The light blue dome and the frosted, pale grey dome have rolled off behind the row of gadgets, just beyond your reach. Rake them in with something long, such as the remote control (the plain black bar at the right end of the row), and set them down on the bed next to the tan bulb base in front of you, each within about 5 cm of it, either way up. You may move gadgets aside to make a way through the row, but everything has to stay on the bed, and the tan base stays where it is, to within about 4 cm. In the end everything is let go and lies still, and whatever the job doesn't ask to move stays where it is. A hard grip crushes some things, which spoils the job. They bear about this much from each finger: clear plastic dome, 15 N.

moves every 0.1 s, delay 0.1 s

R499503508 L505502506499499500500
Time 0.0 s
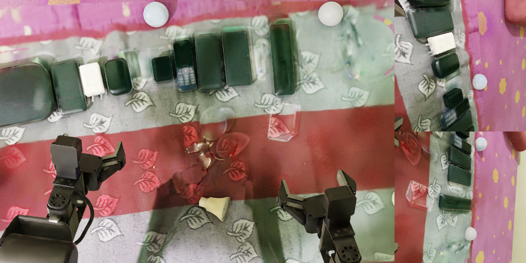C581 R560746268485558580598501518107e579668152 L452752286513561578599496486107e435681168

R499507515500501500500 L510504511497498500500
R497510526501502500492e511516525 L518505520496496500490e501510524
R496513533501502500492e514519532 L521507525496495500490e501512531
R496513536502501500494 L524507527495496501492
R496513536502502500492 L524508527495496500489
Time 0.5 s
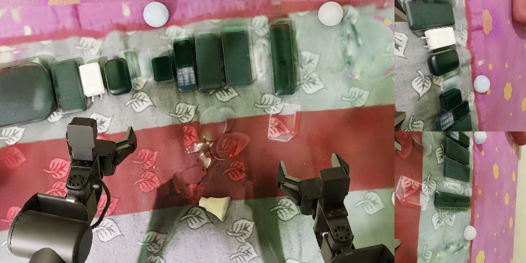C581 R559751278488558581599500515100e582674161 L458755294507566575600497493098e437684177

R496514535501502500493e503518535 L526506529495495500492e512510537
R496513537501502501495e506516538 L524507528495495501494e509508540
R497508526 L518503521497498500500
R496508526502501500493 L518505519497497500492
R497512530502502500493 L519509522495495500492e512502535
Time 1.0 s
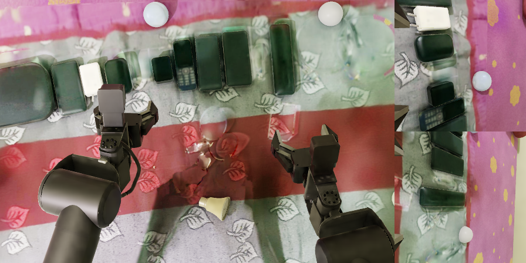C581 R558757293490556582599501512092e582681176 L468759305501572569600497502089e444688193

R496513537502503500495e498511539 L525507528494495500493e512501543
R497508526e506506531 L515503521497498501500
R497507523501500499494 L517503518498498500492
R497509523500501500494 L515507516496497500493
R497507524501501500495 L516503518497497500494e505495531
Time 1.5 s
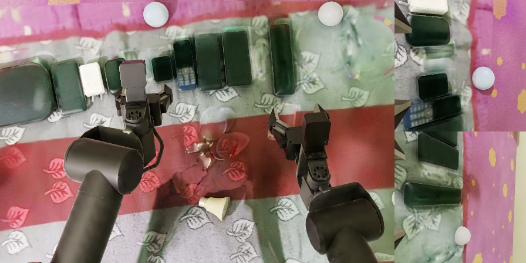C581 R557764306493555583600500508084e580685190 L476763315496578563600498509078e450689207

R497505520e500502524 L511502515497497500500e498495528
R497505515e504500521 L507504512
R499503512501500500500 L507502510499499501500
R499502510 L507502507
R498503508 L506501506499499500500e495496515
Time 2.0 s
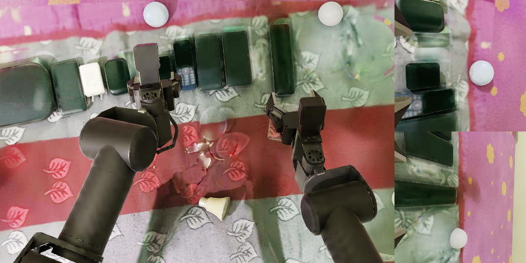C581 R557766313494554584600500507081e579686199 L481764321493580560599499513075e452687218

R497502508e504499512 L504501505e491496515
R498501507e505499513 L501500507499500501500
R500501507500500499500 L504501505
R500501507 L505501505499499500500
R498501506 L503501503e493496512
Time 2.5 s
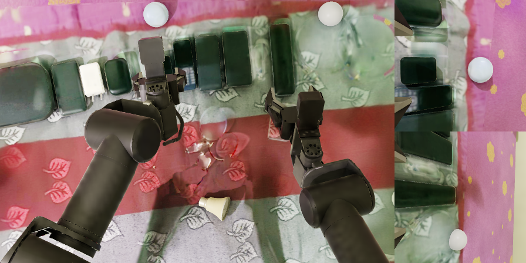C581 R556768316495554584600500506081e579686204 L483765323492581558599499514075e451685223

R498500503 L502499502e491497509
R498499501e504499504 L497499502
R498499501e505499504
hold
hold
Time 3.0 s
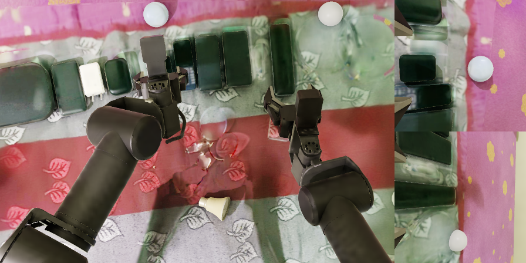C581 R556768317495554584600501506081e580686206 L484765324492582557599499515075e450684225

hold
hold
hold
hold
hold
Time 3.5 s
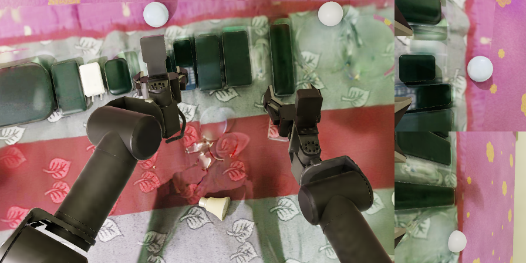C581 R555768317495554584600501506081e579686206 L484765324492581557599499515075e450684226

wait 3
R501504502 L500504502
R501507503 L500508503500499500500
R498514507 L501515506
R497520510 L502520508500498500500e510491521
R497521510 L501521508e511489524
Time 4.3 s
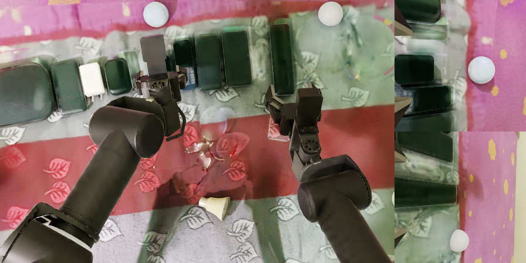C581 R557772319495554584600500506081e577686210 L483769326491581558599499517075e452683229

R498519509 L500519508
R498514507500500500460 L501512506500500500460
R498508505500500500460 L500507503500500500460
R498503503500500500460 L501503502500500500460
R498501501500500500460 L502502500499500500460
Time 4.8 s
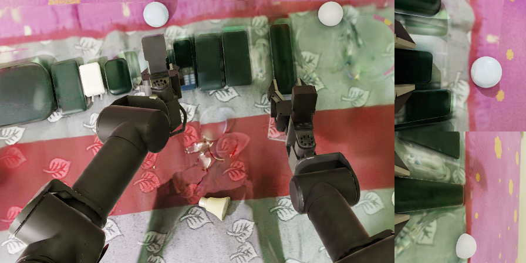C581 R556779322495554584600500506049e567684223 L483776329490581558598500518045e457679237

R498501500500500500460 L502501499499500500460
R498501499499500501460 L501501498500500500460
R498501499499500501460e504500501 L501501498500500500460
L501501498
R499494499 L501496497
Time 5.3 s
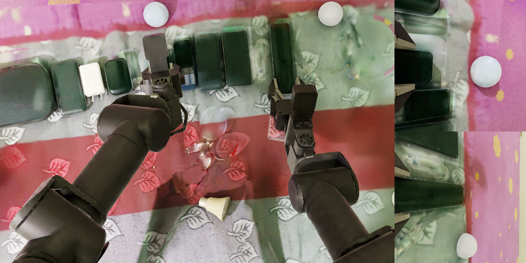C581 R556779323495554584600501505048e569684223 L483776329490581558598500518044e456678237

R500487499 L501490496
R506475497497502501490 L499476494
R509469495493503501490 L498466491
R515465494488503501490 L495461486e459508479
R519468492484504502490 L493461482e459504480
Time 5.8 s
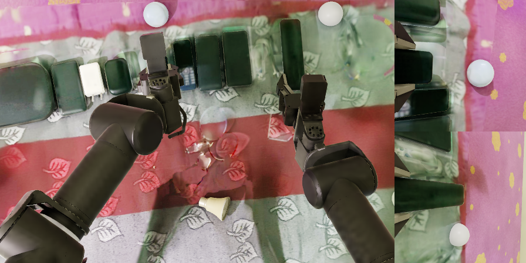C581 R561769322499561579600499501048e582684213 L482766325489582557598500519044e447682231

R521470493484505502490 L493472485
R517474493485504502490 L498483490
R509481494489502502490e520490507 L498491494
R506483496491502502490 L498495498
R504487494491501501490 L499498500
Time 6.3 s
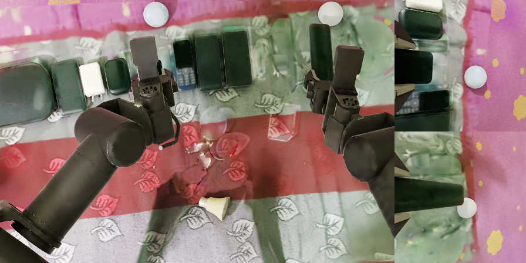C581 R574757320506578562600499492048e596680212 L480756319490581557598500518044e436683225

R502488496492501501490
R500491496494500502490 Le495497504
R498493496495500502490 Le494497505
R497495495495500501490 L499498502
R494496496496499502490
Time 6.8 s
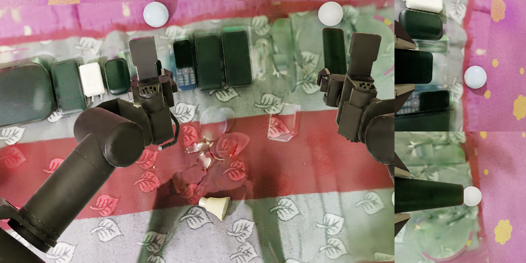C581 R579752319508585553599498488048e599677215 L480755319490581557598500518044e435682226

R493496497497499502490
R495497496496499502490
R494496495496499502490
R495497496496499501490
R492499496498498501490
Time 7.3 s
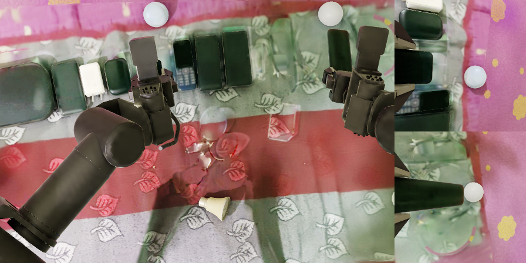C581 R581750318509587548599498487048e599677217 L480755319490581557598500518044e435682226

R490500497
R489501495
R489502494498498502490
R489503494498498502490
R494502497
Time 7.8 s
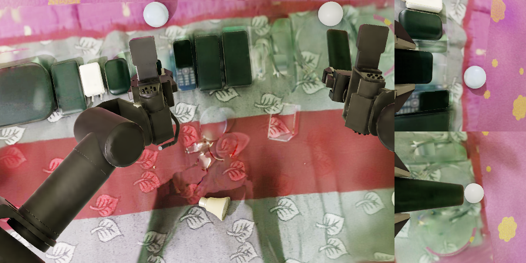C581 R580749318508588548599498487048e600676217 L480755319490581557598500518044e435682226

R496501499
R498500500
hold
hold
hold
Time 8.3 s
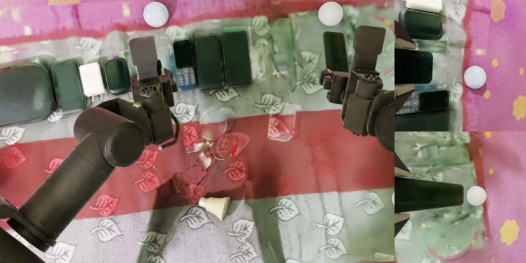C581 R579750318507588547599499488048e599676218 L480755319490581557598500518044e434682226

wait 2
R500500508 L494502497
R501500516 L488503493
R502500528 L479505487
R502501534 L475506483
R503500536 L472507482
R503500537 L472507481
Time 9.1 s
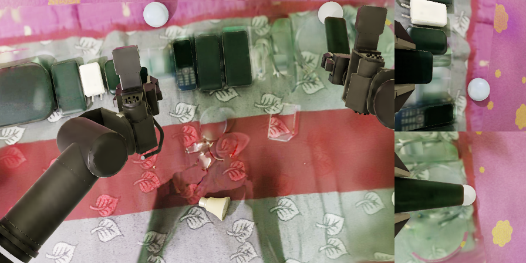C581 R581751329507588547599499488048e597674228 L471757315489581558598500518044e427682221

R503501538 L471507481
R502500539 L470507480
R500499524 L482505487
R499503516 L481505487
R500511514 L477505485
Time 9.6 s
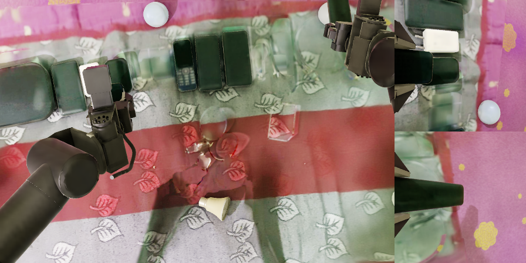C581 R583751344507588547599499488048e590668244 L458760307490581557598500518044e417679213

R500512517 L467508480499501500490
R499509509 L469507479
R498508499 L468507480
R498510494 L470508479e485492480
R497507485496500500490 L470509480e487492480
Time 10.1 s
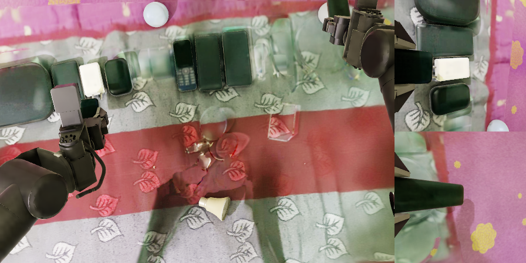C581 R584756348507588548599499488048e585665250 L443763298491581557599500517044e407675205

R496502479493500501490 L469510480
R498498481494500501490 L472509482
R499496474491500500490 L473516483
R497494465487500501490 L474521485
R498496478492500501490 L482515489
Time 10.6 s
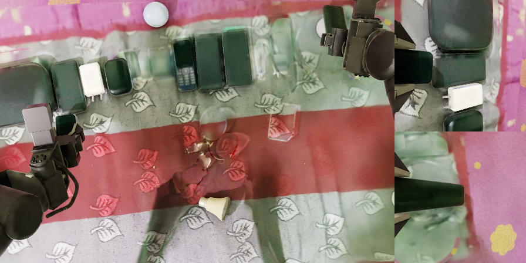C581 R582755337506593535599498488048e588667246 L430768290491581558599499516044e402671199

R499498479496500500490 L490513493
R497499468496500500490 L494516496
R499502474497500501490 L496513496
R499503474 L499507498
R497501467 L501505501
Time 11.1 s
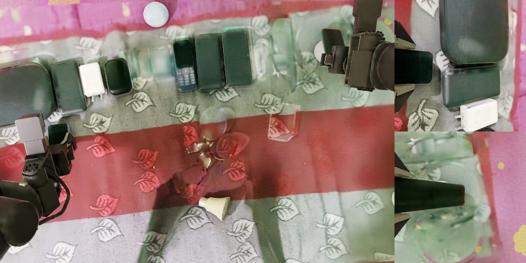C581 R581754326505596529599498488048e592671238 L425775287490582557599500517044e403672198

R499503473 L501504500
R499504472 L502502500500500500528
R498501468 L501500500500500500528
R499504473 L501501499500500500525
R499504472e499509475 L501501499500500500509
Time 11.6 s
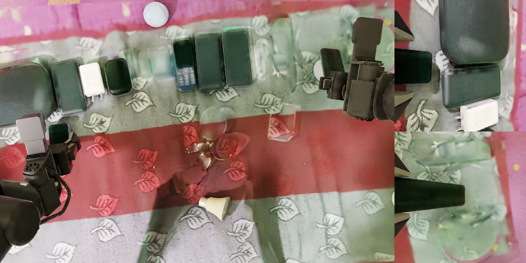C581 R579754312505596529599499488048e596676225 L425776288490581557599500517066e404673198

R498500468e500509468
R496503473
R497503474 L501494498
R498500472 L501488498
R498495476500497500490 L504476498501502499500
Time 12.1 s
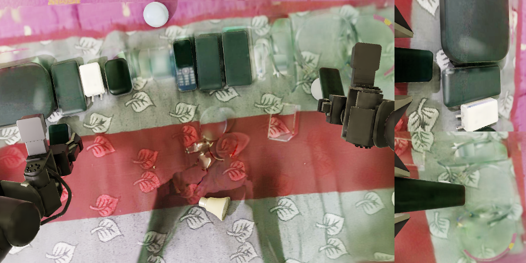C581 R578754300505596529599499488048e597678214 L425775287490582557599500517071e403672198

R499488486501494502490 L507469497501504499500
R499477500504489505490 L512472498501509498500
R499472506505485507490 L517478499502514496500
R493478505505484507490 L519484499502516496500
R486487502506484506490 L520488498502518496500
